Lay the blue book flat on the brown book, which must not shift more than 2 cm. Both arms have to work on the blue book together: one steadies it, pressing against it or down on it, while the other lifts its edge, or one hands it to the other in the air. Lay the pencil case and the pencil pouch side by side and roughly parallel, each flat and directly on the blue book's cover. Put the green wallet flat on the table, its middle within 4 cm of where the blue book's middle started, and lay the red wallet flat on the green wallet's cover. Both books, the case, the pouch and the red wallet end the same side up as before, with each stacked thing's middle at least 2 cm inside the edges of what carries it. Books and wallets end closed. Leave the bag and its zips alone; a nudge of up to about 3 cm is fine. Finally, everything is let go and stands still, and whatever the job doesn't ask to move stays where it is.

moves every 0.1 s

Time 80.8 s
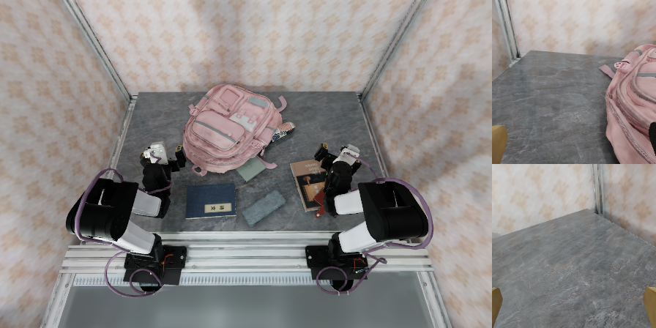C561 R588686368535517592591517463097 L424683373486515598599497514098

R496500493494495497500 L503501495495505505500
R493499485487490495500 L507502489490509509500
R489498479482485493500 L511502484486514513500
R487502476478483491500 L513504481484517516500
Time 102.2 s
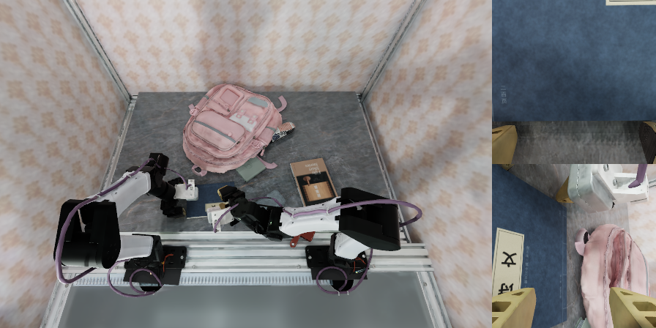C561 R478689324434545561498418558049 L443712326532595502508500400084

R524488516506512505500 L501506500
R520492513506509503500 L501506500
R516498508505505500500 L501506500
R515501505504503498500 L501505500
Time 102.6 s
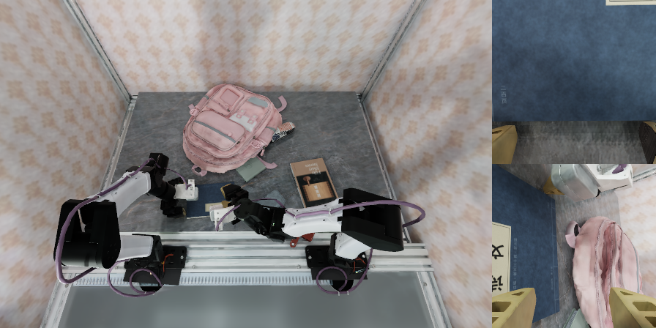C561 R480688325436541564502417555049 L443712326532595502508500400084

R509505499503497495500 L501505500
R502507494502491493500 L502505500
R498506493505486489500 L502506500
R495505493508482486500 L501506500
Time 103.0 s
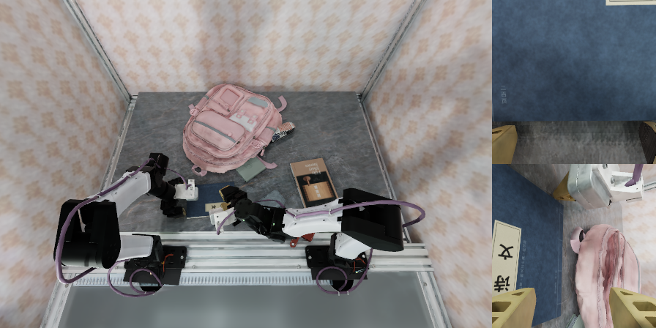C561 R479689323432543560493415553049 L443712326532595502508500400084

R493503495511481485500 L501506500
R490500496512479485500 L501505500
R489500496513479485500 L501505500
R490503496512480485500 L501506500
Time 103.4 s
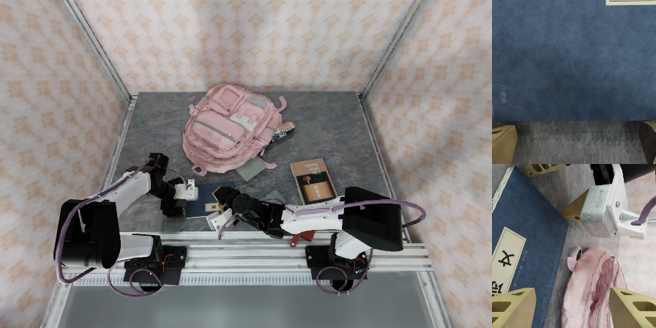C561 R474686322426544550474412540049 L443712326532595502508500400084

R492508495512479484500 L501506500
R493513495511479483500 L501506500
R496516495510481485492 L501505500
R499515495508483486492 L501505500
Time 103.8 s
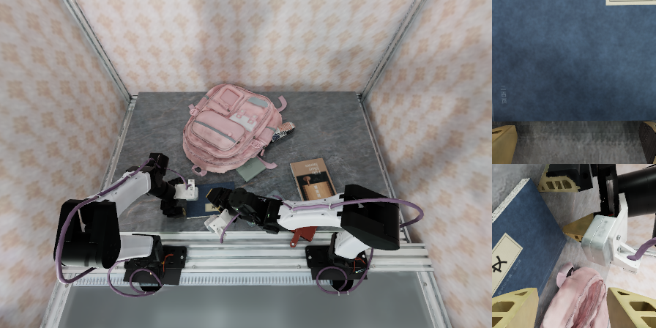C561 R470686320422547542461412526045 L443712326532595502508500400084

R500514495507485488492 L501506500
R500512497507486489495 L501506500
R502512499509484490487 L498504500
R505513501512483490489 L496501500
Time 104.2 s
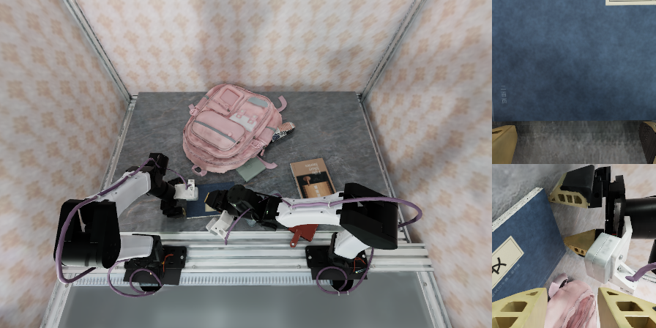C561 R468686319420549534452413513032 L443712326532595502508500400084

R509514507509489490468 L492499499
R511515511506495491474 L488498499
R510510509503498493491 L484489499
R508503507501499494500 L482481498
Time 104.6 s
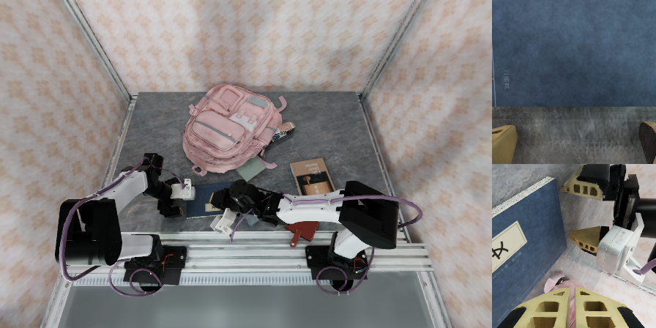C561 R470687321420551531447415502000 L440712326534594502509499400084

R506488504500499495500 L484469498500503501500
R506473503500500496500 L486460499501503501500
R507476502500500497500 L491467498501504501500
R509483502 L495478495500503500500
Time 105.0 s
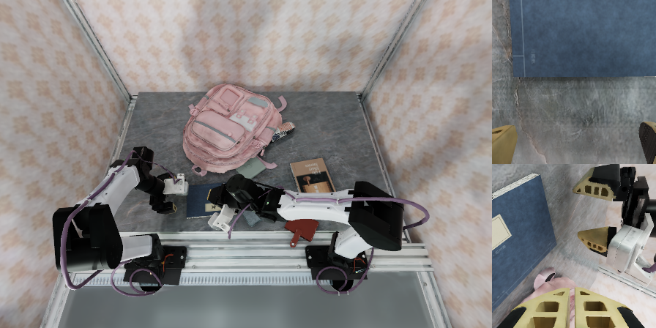C561 R468680322420551531447415502000 L437704328533594503508501400084

R510497501500500496500 L498489492498503500500
R511505501500500495500 L498491494
R509503502500501497500 L498491497
R508500502 L498491499
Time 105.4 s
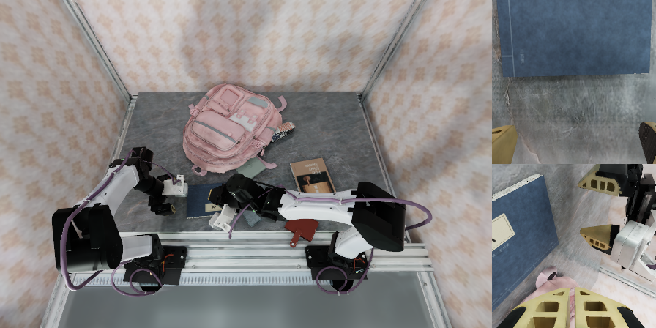C561 R470681321421553531444417502000 L437703326533594500507498400084

R507499502 L498492501
R506499502 L499493501
R504501501 L499496501
R503503500
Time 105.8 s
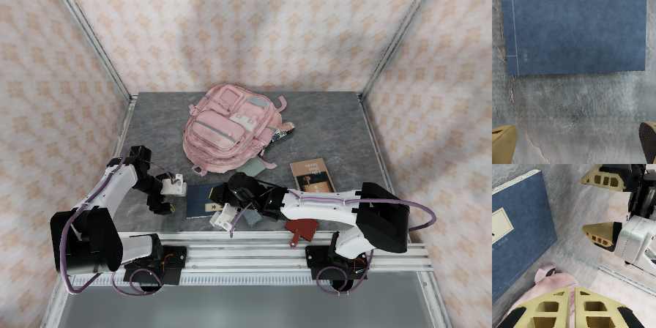C561 R470679322421553531445417502000 L436702326533594501506499400084

R503505500
R502504500
R502504500
R502504500
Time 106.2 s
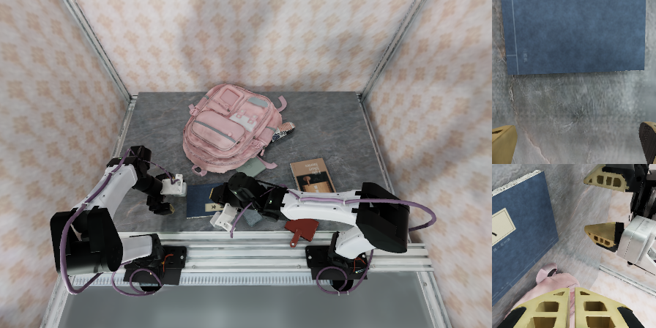C561 R471680322422554531444417502000 L436701326533594501506499400084

R502503500
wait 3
R499498501
R499498501
R499498501
hold
R499498501
hold
hold
R503500500494505501514
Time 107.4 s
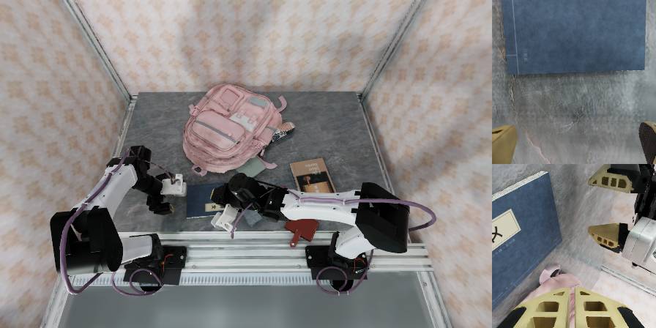C561 R471681322422554531444417502000 L436701326533594501506499400084

R507501500488510503509
R511503500482515504512
R514506499478517504500
R516511498476518503511
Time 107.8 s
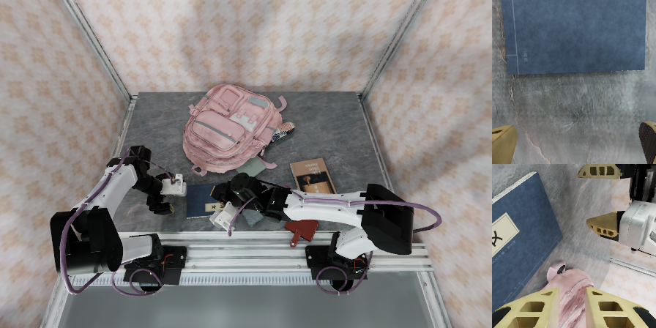C561 R473679322423554533449416520016 L436701326533594501506499400084

R517514497474519503508
R518514498474520503512
R518514498474520503508
R518513498474520503512
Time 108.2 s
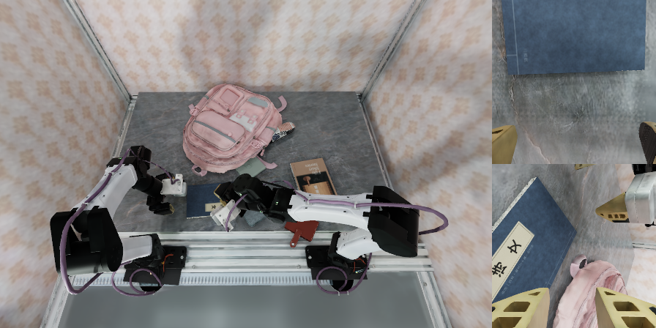C561 R477681322426558534459421545031 L436701326533594501506499400084

R518514498474520503508
R518514498474520503512
R518514498474520503508
R518514497474520503512
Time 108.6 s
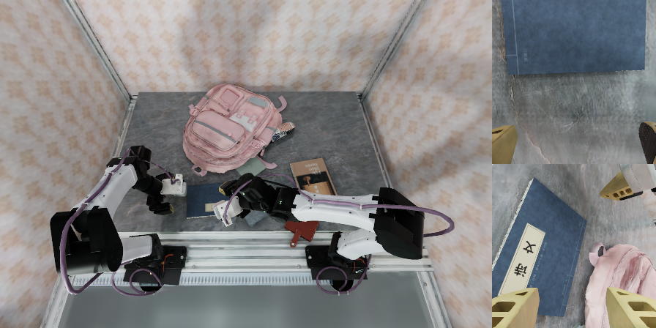C561 R482683322429562534473432568046 L436701326533594501506499400084

R518514497474520503508
R518514496474520503512
R518514496474520503508
R518514495473519503512
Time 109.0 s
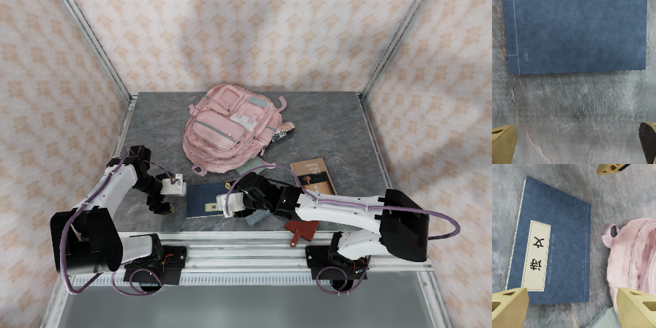C561 R486684322433566534490447584061 L436701326533594501506499400084

R517514494473519503508
R516514492472518503512
R516514490472517503508
R516514490472517504512
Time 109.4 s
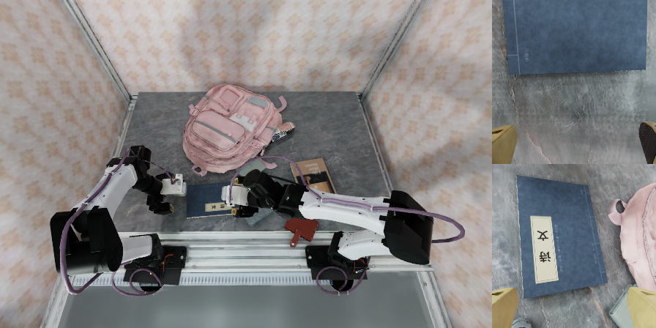C561 R490686322435569533507463593074 L436701326533594501506499400084

R516514490472517504509
R515513489473516504512
R513513489475515503508
R511512489478512503500
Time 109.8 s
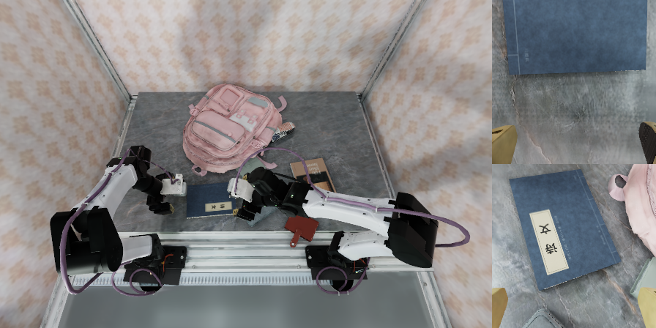C561 R494687322437572529527485595089 L436701326533594501506499400084

R510511489479511502508
R511511490479511502508
R510510490480511502505
R508509490484507502500
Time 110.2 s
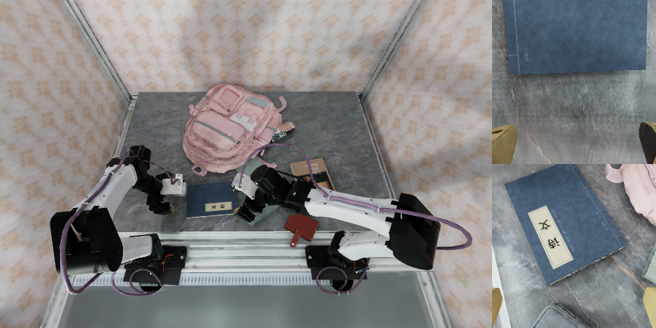C561 R497688322438574526538500592097 L436701326533594501506499400084

R505509489488504501500
R504508490491501500500
R503507491493500499500
R502507491494499499500
